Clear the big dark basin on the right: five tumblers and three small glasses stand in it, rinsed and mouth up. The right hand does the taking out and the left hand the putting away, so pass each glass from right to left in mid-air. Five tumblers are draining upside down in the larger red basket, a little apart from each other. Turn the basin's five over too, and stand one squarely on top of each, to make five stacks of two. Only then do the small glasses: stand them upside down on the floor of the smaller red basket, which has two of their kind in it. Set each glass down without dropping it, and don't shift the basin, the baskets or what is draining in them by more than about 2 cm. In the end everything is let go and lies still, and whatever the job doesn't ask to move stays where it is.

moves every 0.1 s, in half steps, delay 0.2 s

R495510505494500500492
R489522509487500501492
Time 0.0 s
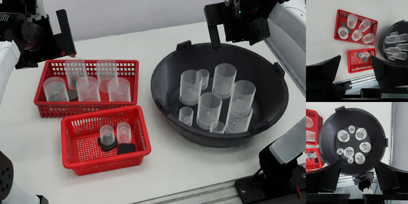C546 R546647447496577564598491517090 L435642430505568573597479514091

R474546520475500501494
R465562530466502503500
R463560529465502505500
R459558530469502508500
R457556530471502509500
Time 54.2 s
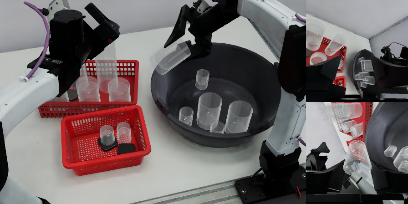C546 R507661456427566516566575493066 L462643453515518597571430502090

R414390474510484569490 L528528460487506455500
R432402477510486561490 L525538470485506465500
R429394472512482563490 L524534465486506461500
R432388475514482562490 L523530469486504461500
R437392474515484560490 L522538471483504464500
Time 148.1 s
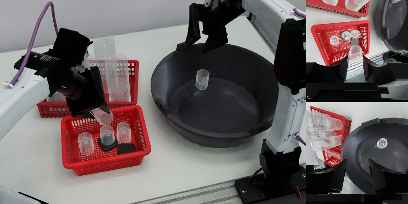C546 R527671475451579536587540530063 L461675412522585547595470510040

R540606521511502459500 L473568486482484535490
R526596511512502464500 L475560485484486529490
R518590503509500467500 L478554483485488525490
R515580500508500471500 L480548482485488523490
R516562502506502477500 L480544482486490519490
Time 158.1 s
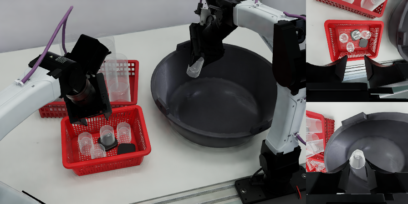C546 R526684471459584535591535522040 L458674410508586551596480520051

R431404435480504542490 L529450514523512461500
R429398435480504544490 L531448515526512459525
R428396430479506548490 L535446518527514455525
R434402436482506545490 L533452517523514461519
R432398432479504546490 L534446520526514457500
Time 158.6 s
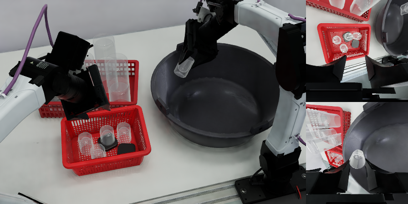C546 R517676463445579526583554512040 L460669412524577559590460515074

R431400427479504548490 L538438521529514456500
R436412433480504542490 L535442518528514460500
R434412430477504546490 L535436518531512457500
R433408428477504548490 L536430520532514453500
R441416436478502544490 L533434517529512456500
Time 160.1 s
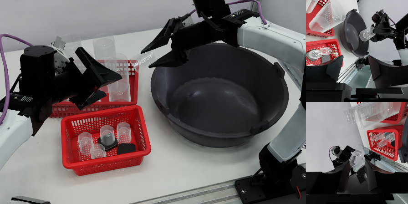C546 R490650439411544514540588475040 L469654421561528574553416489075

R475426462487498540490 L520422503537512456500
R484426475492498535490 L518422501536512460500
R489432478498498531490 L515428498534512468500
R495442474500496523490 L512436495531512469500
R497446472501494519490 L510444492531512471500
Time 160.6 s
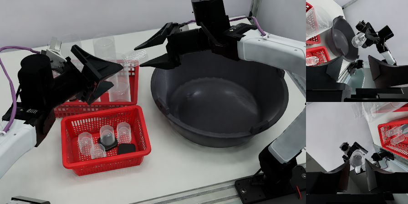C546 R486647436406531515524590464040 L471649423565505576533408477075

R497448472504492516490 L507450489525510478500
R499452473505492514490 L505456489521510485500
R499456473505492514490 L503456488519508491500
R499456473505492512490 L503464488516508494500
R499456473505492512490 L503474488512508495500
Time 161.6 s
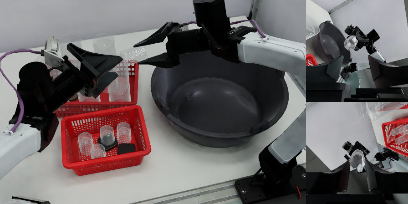C546 R486646436405528515521590463040 L472643424566489574521408467075

R501460475505494512490 L503484490508506500500
R500470484504496507490 L503484490508506500500
R500486494 L503484490509506498500
L503484490509506498500
R498502501 L502484492506506500500
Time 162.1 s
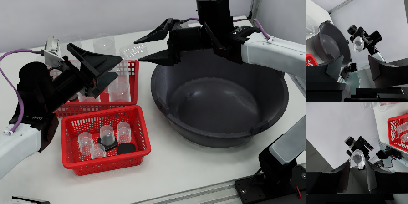C546 R486640433403523513517592466040 L472643424567489574521408467075

L502488492506506500500
R498502501 L502490494504504499500
R498502501 L502490494504504499500
R497502503 L502490494504504499500
R497502503 L502490494504504499500
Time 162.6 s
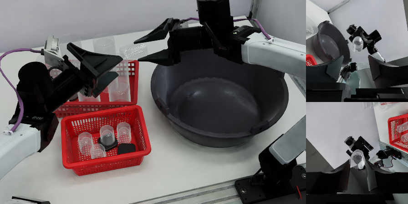C546 R486640433403523512517592466040 L473643423567488573520408466075

R499502504 L502490494
R499502504 L502490494504504499500
R499502504 L502490494504504499500
R499502504 L502490494
R499502504 L499490496
R499502504 L501492498
R499502504 L501494498
R499502504 L501494498
R499502504 L501494498
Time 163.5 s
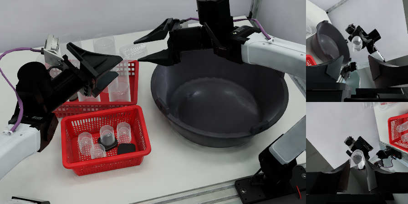C546 R486640433403523512517592466040 L473642423568487572520409464075

R499502504 L503494505
R499502504 L505494512503502497500
R499502504 L517490528504504495500
L526486540506506493500
L537474545508506492500
L542454545513504491500
L537442531517502492500
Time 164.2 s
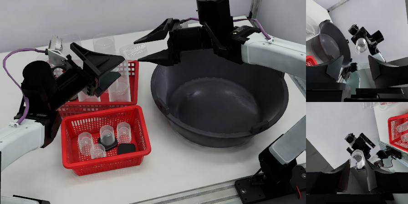C546 R486641433404523513518592466040 L475647429569489571518407468075

R499496498 L529448524514500494500
R499496498 L512458516512496495460
R499496498 L507464512509496496460
L504468507507496498460
R500490494 L502482509502496499462
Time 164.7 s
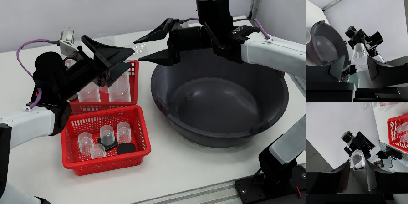C546 R486642434404525514519592464040 L480642432571483568514409462039

R500490494 L502482509502496499462
R500490494 L501482511502496499462
R500492494501496504536 L501482511
R500492494501496504536 L502482509
R500490494501496504534 L502482509
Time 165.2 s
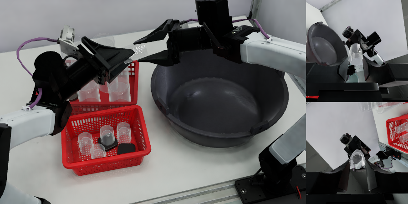C546 R486642434404525514519592464041 L480642432571483568514409462039

R501496496 L502480509
L502480509
R501504498 L502480507
R500504500 L502480507
R510504501 L496478505
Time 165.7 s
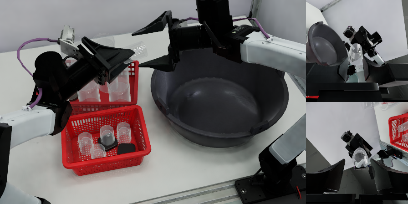C546 R485640433403522511517592465075 L480642432571483569515408463039

R522504504 L491478502
R547502511501502498500 L478478496502496501490
R571500515 L470478488
R589502531501512496500 L467486483497496512490
R593508538501516496500 L476496475492498523490
R568518525499512496500 L490506476490500522490
R563528534496516493500 L497518481488500530490
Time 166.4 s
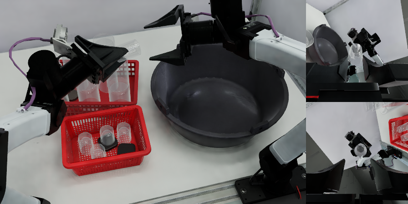C546 R496636438403520517513593466075 L475641431569486571518408465039

R561536542494520492500 L500520485487498534490
R565538551492524492500 L500520485488498536490
R572534561493530494500 L499518481488498538490
R573534559493530494500 L499520481488498538490
R570532554493528494500 L501522482488498538490
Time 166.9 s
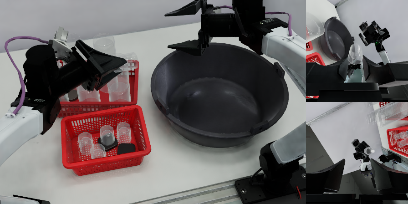C546 R508635449407520532508593465075 L475648428570509571536410476039

R566534553493526494500 L500530477484496543490
R563532550493526496500 L497536474482496549490
R546532535493518496500 L495538472481494555490
R532534525493512496500 L491540471480494557490
R517534513493506496500 L488546470478494558490
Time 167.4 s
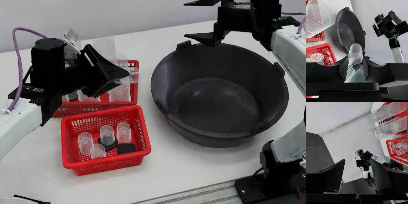C546 R518635458413520545502593464075 L476655424565532569555417486039

R510534509493504496500 L485554471475494560490
R511532507493504496500 L483560472473492561490
R511534507493504496500 L481558472473492561490
R511534507493504496500 L481554472475492562490
R511534507493504496500 L476548473475492562490
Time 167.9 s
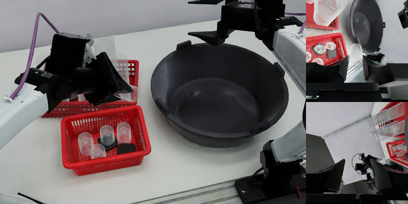C546 R519635459413520546502593464075 L476664419549561562578438499039

R511532507493504496500 L476550473477492560490
R511534507493504496500 L474550472477492560490
R509532506493504496500 L472560474478492558490
R507532506493504496500 L472560480479492552490
R507532506493502496500 L473554486484492543490
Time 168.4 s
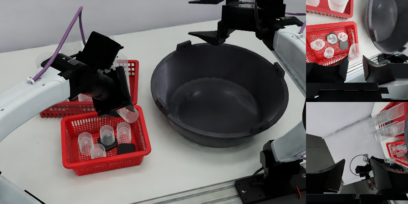C546 R519635459414520547502593464075 L477676414525583550594467507039

R507532506493502496500 L475530491492494531490
R507532506493502496500 L483516495495494526490
R507532506493504496500 L486510498498496522490
R507532504493504496500 L490514499496496522490
R505530504493502496500 L488514497496496522490
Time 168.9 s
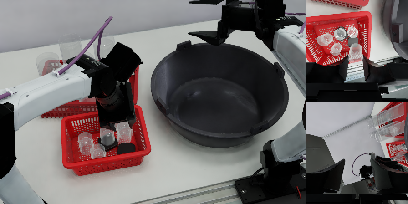C546 R520635459414520547502593464075 L475686413508590543598486511039

R505526504495502496500 L488508499497496520490
R505524504495502496500 L488502499497496518490
R505524504495502496500 L490498499500496516490
R505524504495502496500 L490498499498496516490
R505524504495502496500 L488500497498498516490
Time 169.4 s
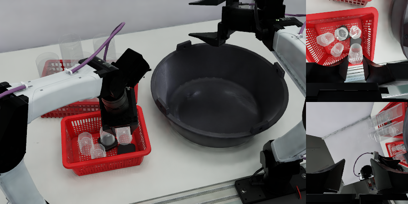C546 R520636459414520547502593463075 L474691413501592539599494512039

R505524504495502496500 L488494497498498514490
R505524504495502496500 L488490497501498513490
R503522503495502496500 L488486497501498511490
R501516502494502498500 L490484497502498509490
R501510502 L490484497502498509490
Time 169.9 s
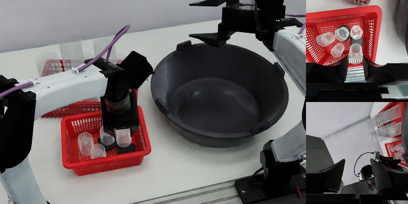C546 R520638460414522547503593463075 L474693413498593537599497513039

R501504502 L490484497502498509490
L490484497502498509490
L490484497502500509490
L490484497502500509490
L490488497502500509490
L490492497500500508490
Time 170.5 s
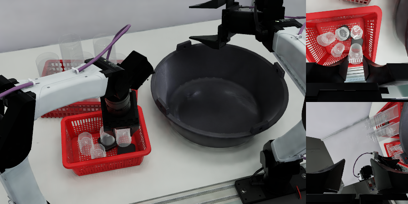C546 R520639460414522547503592462075 L474692413497592538599498513039

L491492495500500508490
L493492496500500506490
L493492496500500506490
L492492498500500506490
L492492498500500506490
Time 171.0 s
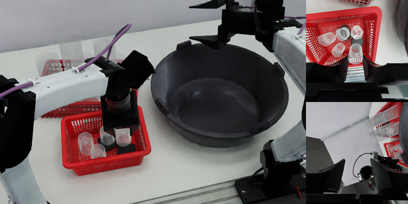C546 R520639460415523547503592462075 L474692413497592538599498513039

L492492498500500506490
L492492498500500506490
L492492498500500506490
L492492498
L495494496
L497498497
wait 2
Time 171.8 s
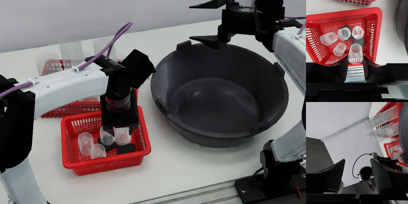C546 R520639460415523547503592461075 L473691412494592538599501513039

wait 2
L499506496
L500512494
L500530492498498501490
L499546489496498501490
L497564489
L496570491
